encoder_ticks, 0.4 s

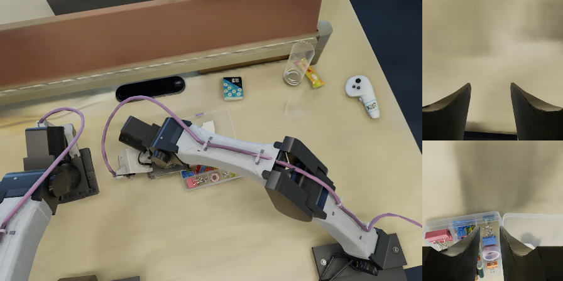R joints 57 138 117 -57 4 -39, 299 82 36, 18 14 -97, 98 8 19, 23. L joints -3 70 48 -46 -4 -9, 241 303 109, 39 4 -92, 11 -99 0, 48. Camera 3 43 868, 38 -6 -92, -16 -99 0
2693,3619,3380,1405,2096,1602,23,2011,2840,2599,1527,2007,1951,48

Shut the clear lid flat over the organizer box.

2693,3615,3387,1394,2096,1602,23,2024,2861,2603,1566,2093,1938,87
